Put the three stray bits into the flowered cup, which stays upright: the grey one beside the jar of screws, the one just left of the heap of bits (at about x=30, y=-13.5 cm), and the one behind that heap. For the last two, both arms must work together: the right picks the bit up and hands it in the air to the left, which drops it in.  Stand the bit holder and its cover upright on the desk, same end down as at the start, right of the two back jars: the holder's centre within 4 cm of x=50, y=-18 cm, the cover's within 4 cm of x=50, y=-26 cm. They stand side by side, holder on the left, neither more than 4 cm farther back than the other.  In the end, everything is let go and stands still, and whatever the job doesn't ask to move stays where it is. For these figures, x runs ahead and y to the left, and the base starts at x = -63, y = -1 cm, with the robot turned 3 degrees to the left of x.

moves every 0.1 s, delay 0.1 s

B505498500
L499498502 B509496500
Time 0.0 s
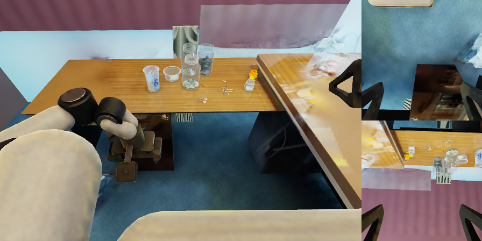C546 R578545318503562578400504501090e615560229 L470615322502600499400502497089e410558263

L499498502 B514495501
L500498502 B517493501
L500498501 B518493501
L499498502 B518492501
B518492501
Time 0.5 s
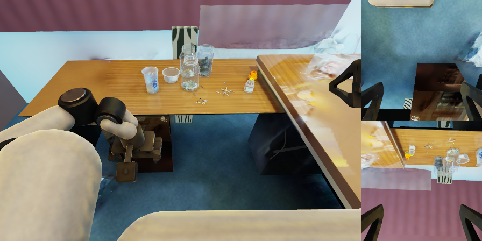C546 R576546317504562578400504502090e613561227 L468616321502600499400502498089e408559262

B518492501
B518492501
B518492501
B518492502
B518492502
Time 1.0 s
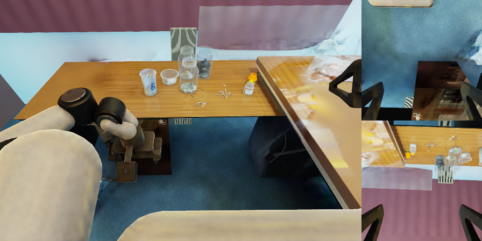C546 R579545320503562578400504501090e616560230 L471614324502600499400502498089e411558264

B518492502
B518492502
B518493501
B518493501
B518493502
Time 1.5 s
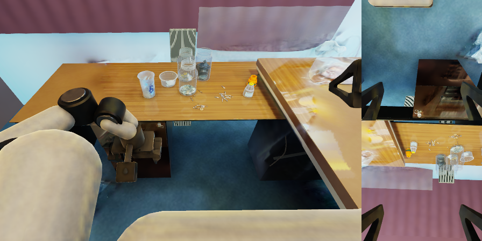C545 R581547316503562578400504501090e618562227 L472616320502600499400502497089e412560260

B518492502
B518492502
B518492502
B518492502
B518492502
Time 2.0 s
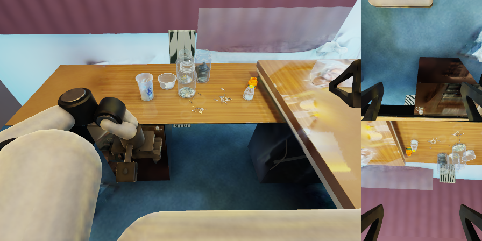C545 R577547319503562578400504501090e614562229 L469616323502600499400502498089e408560263

B518492502
B518492501
B518492501
B518492502
B518492502
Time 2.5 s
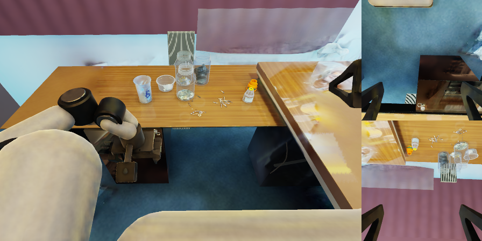C545 R580543315503562578400504501090e618558225 L472612318502600499400502497089e412556258

B518492502
B518492502
B518492502
B518493502
B518493501
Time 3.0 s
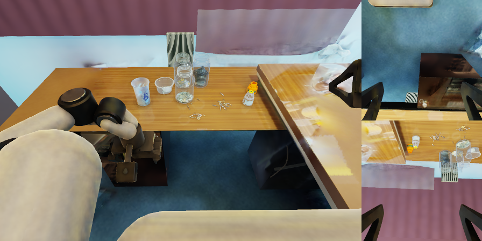C546 R578547317503562578400504501090e614562227 L469617321502600499400502498089e409560261

B518493501
B518492502
B518492502
B518492502
B518492502
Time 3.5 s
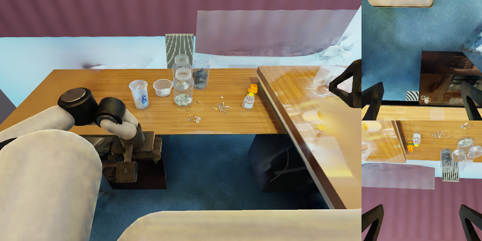C546 R576549320501562578400504499090e615564231 L467619321502600499400502495089e409562259

B518492502
B518492502
B518492501
B518492501
B518492502
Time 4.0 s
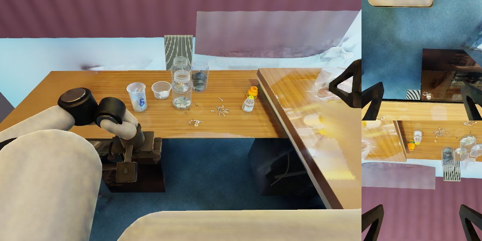C546 R582547318503562578400504500090e620562228 L474617321502600499400502497089e414560260

B518492502
B518492502
B518492502
B518492502
B518492501
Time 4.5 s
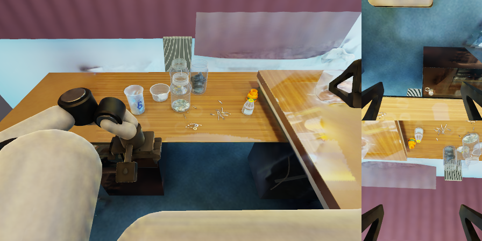C545 R578545318504562578400504502090e615560228 L470615322502600499400502498089e409558262

B518493501
B518493502
B518493502
B518492502
B518492502
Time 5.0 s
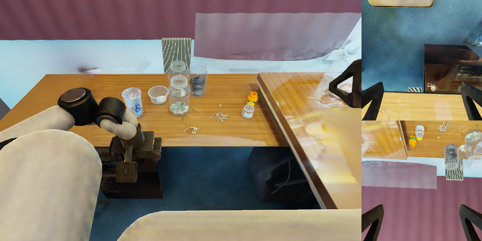C546 R580549318503562578400504501090e617564228 L472618322502600499400502498089e412562262

B518492502
B518492501
B518492502
B518492502
B518492502
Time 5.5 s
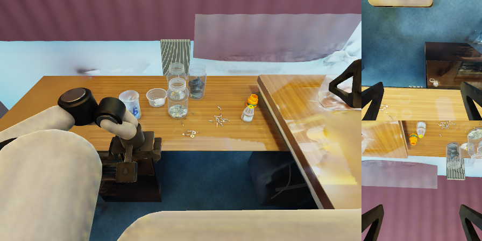C545 R579545318503562578400504501090e616560228 L471614321502600499400502497089e411558261

B519492502
B519492501
B518492501
B518492502
B518492502
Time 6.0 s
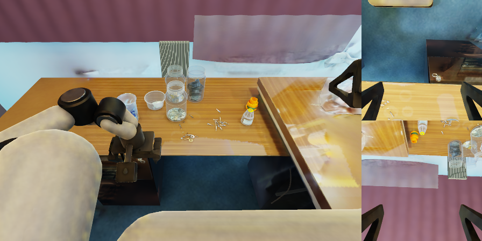C545 R580544317502562578400504500090e618559227 L472613319502600499400502496089e412557258

B518492502
B518492502
B518492502
B518493502
B518493502
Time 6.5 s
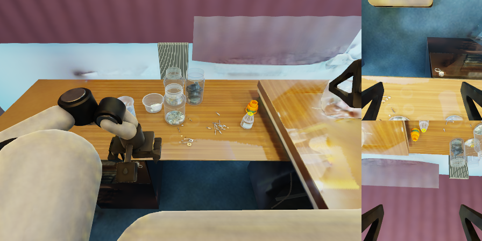C546 R574549319503562578400504500090e611564229 L465619322502600499400502497089e406562262

B518493501
B518492501
B518492502
B518492502
B518492502
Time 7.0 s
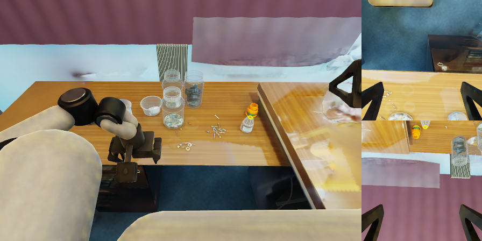C546 R579546315503562578400504501090e616561226 L471616319502600499400502497089e410559259

B518492502
B518492502
B518492502
B518492502
B518492501
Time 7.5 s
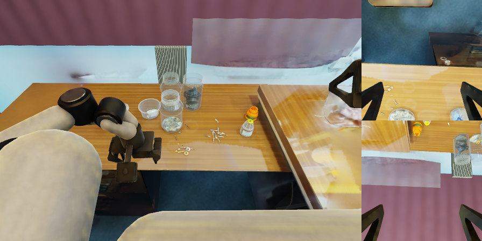C545 R578545317503562578400504501090e615560228 L469615321502600499400502497089e409558261

B518492501
B518492502
B518492502
B518492502
B518492502
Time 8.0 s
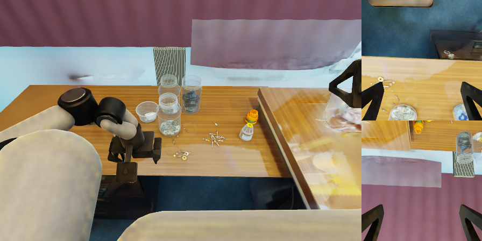C546 R577545318502562578400504500090e616560229 L469615321502600499400502496089e410558260

B518492502
B518493501
B518493501
B518493502
B518492502
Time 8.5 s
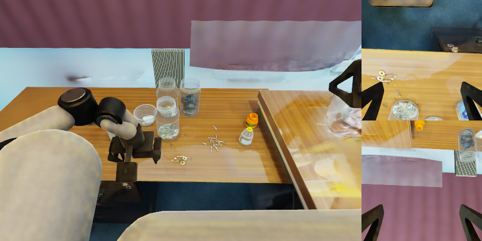C545 R579545318504562578400504502090e615560227 L470615322502600499400502498089e410558263

B518492502
B518492502
B518492502
B518492502
B518492502
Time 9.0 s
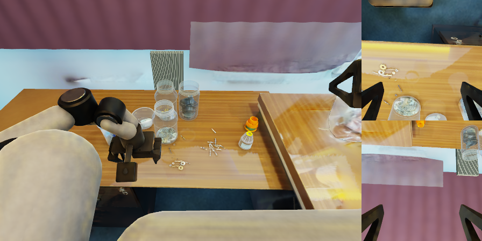C545 R577551319503562578400504501090e614566229 L468620323502600499400502497089e408564263

B518492501
B518492501
B518492502
B518492502
B518492502
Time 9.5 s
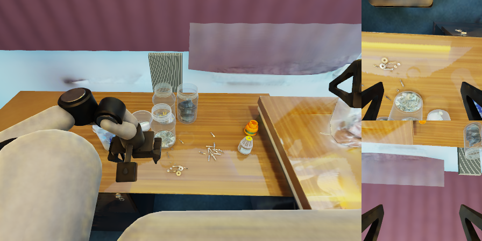C545 R580546326502562578400504499090e618561237 L471616328502600499400502496089e412559267

B518492502
B518492502
B518492502
B518492501
B518492501
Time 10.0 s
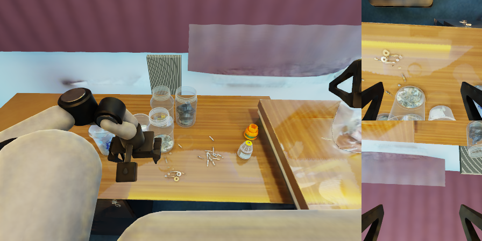C545 R578545318503562578400504501090e615560228 L469615322502600499400502497089e409558261

B518492502
B518493502
B518493502
B518493502
B518492502
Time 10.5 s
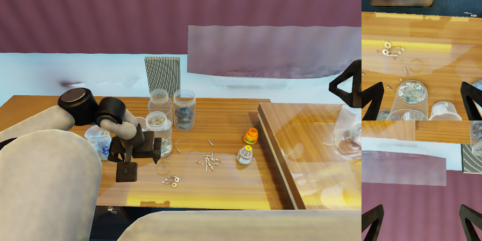C546 R581547319502562578400504500090e619562230 L473617322502600499400502497089e413560261

B518492502
B518492502
B518492502
B518492501
B518492501
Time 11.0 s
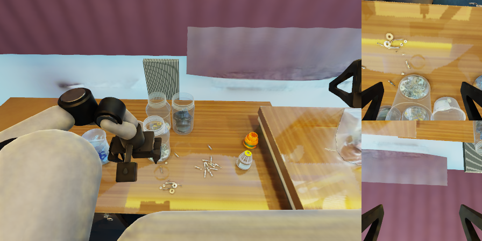C545 R578545321501562578400504499090e617561232 L469615323502600499400502495089e411558262

B518492502
B518492502
B518492502
B518492502
B518492502
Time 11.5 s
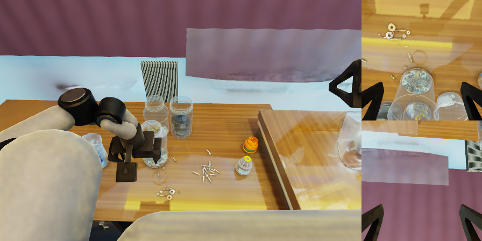C545 R577546314503562578400504501090e615561224 L469616318502600499400502497089e409559257

B518492502
B513494501
B508496501
hold
hold
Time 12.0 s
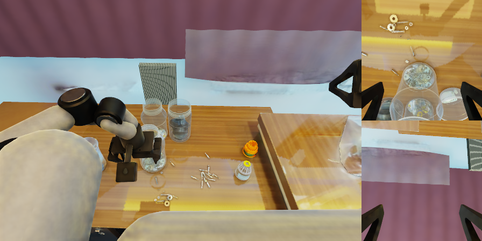C546 R579544316503562578400504501090e616559227 L470613320502600499400502497089e410557260

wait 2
Re500500500
R499500502500500502500e501500501
R499500504499500503500e501500503
R498500506498500505500e502500505
R497499508499500507500e502500507
R496498509499500508500e503500507
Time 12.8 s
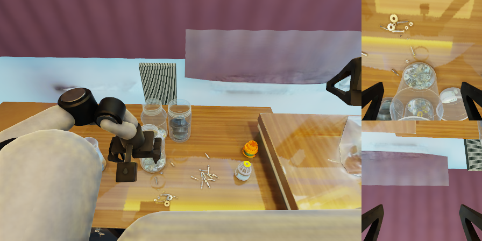C546 R578545318499565576400498501090e617559228 L470613320502600499400502497089e410557260

R496498511498500509500e503499509
R495498513497499511500e504499511
R494497514497499512500e504499512
R493495515497500513500e504499513
R491495516497500514500e504498514
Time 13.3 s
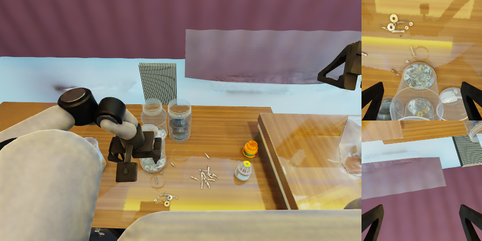C546 R576545325487568572402479503090e618559233 L470613320502600499400502497089e410557260

R491495517496500515500e504498515
R491495519495500515500e504497516
R490494520495500516500e504496516
R489494520495500516500e504495516
R489495520494500516500e504495517
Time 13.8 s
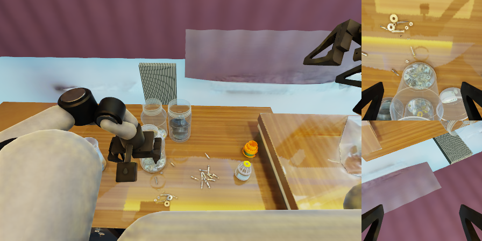C546 R571545334468569565412453507090e620558241 L470613320502600499400502497089e410557260

R488495521493501516500e504494518
R487495521492502516500e504492518
R486496521491502516500e503491518
R486497521491502515500e503491518
R486498521490502515500e502490518
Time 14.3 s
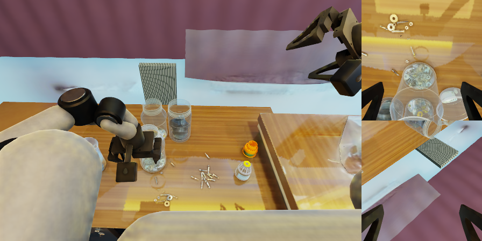C546 R564547345451568554429433520090e622555250 L470613320502600499400502497089e410557260

R485499520490502514500e502489517
R484501519489503513500e502488516
R484502517488504512500e501487515
R484504516488504511500e501486515
R484507515488505510500e500486514
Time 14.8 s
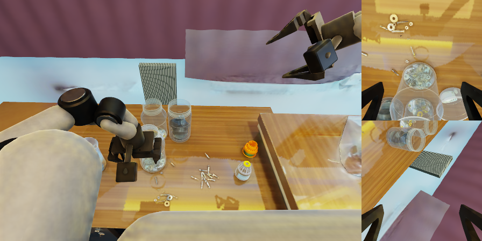C546 R556551353438567541447425541090e622550258 L470613320502600499400502497089e410557260

R485510513487505509500e500486513
R486512511486505507500e499485512
R486514509486506506500e499484511
R486514506487506505500e499484509
R488518503487506504500e498484508
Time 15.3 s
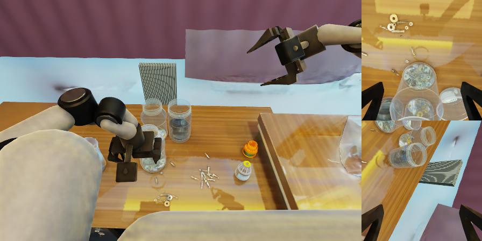C546 R547561357433568529461434565090e621544264 L470613320502600499400502497089e410557260

R490520501486507503500e498484507
R491521499486508501500e498484506
R493522496487507500500e497484505
R495523493488507499500e497484503
R498525492487507498500e497484502
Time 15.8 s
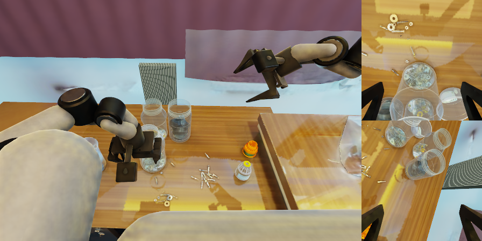C546 R542575354434573518471454584090e620537267 L470613320502600499400502497089e410557260

R499525489488507497500e497485502
R500523489489507497500e497486501
R501523486489507496500e497487500
R504523485490507496500e497487499
R505521485491506495500e497488498
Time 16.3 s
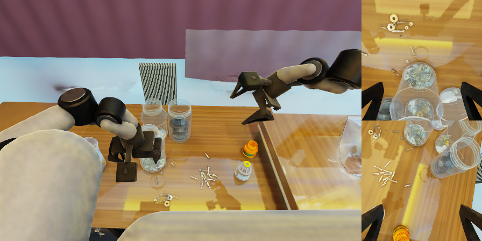C546 R541589346440580507479476595090e619531267 L470613320502600499400502497089e410557260

R508521484491506495500e498488498
R509518485492506495500e498489497
R509517485493506495500e498490497
R509516486494505495500e498491497
R509514487494505495500e498492497
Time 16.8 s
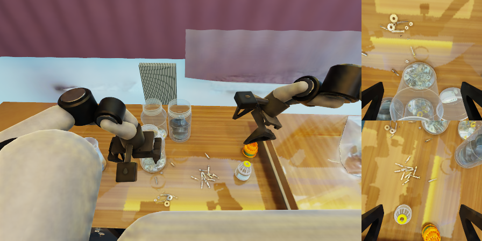C546 R544600336448585499485493599090e618526266 L470613320502600499400502497089e410557260

R509511489495504496500e499493497
R508509491497503497500e499494497
R507508492498503497500e499495498
R507506495498503497500e499496498
R505502499e499497499
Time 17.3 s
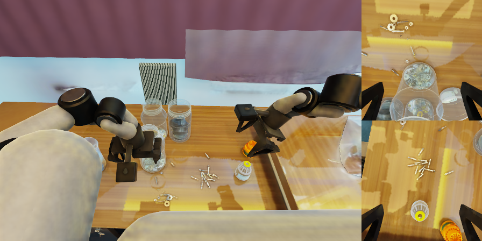C546 R547605330452588495489500599090e617524265 L470613320502600499400502497089e410557260

R503500501e500498499
R503500501
R502501501
R502500501
R502500501
R502501500
hold
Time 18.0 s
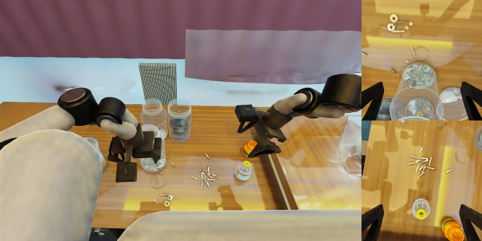C546 R547605330453588495490500599090e617523265 L470613320502600499400502497089e410557260

hold
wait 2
L504503501501498501494
L509506502502495501494
L513507503503494501489e502501502
L514509501503494501489e501498503
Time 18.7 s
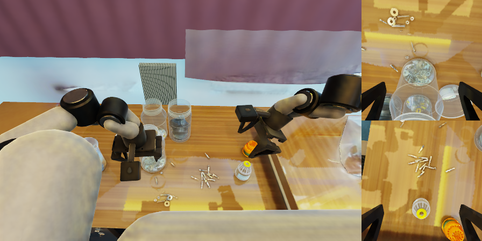C546 R548606330453588495490500600090e617523265 L473616321501600501400501492080e411559260

L513506503504494501489
L512503507505494502489
L512504502502496501489e502499505
L512505501502495500489e502495506
L509503507504494502489
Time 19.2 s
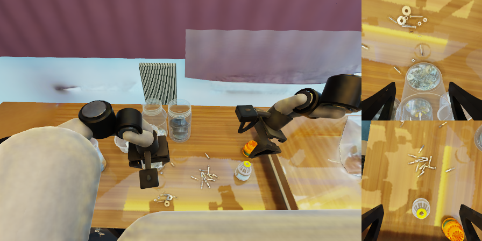C546 R548606330453588495490500600090e617523265 L479620321498600505402499482057e413561261

L511504507505493502489
L517506502503494500489e506507505
L514507501502494501489e505501506
L511506505504494501489
L510504511506492502489
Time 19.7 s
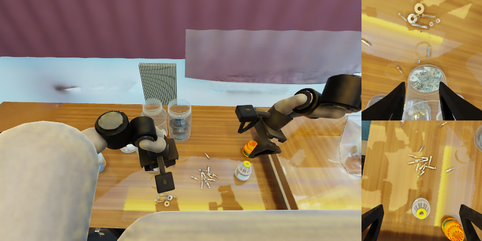C546 R548606330453588495490500600090e617523265 L484622324494599512404498471035e415563263

L513508504504493501489
L515510500502493501492e508505508
L510507501502494501500e504494511
L505504509504494502500
L506504514506492502500
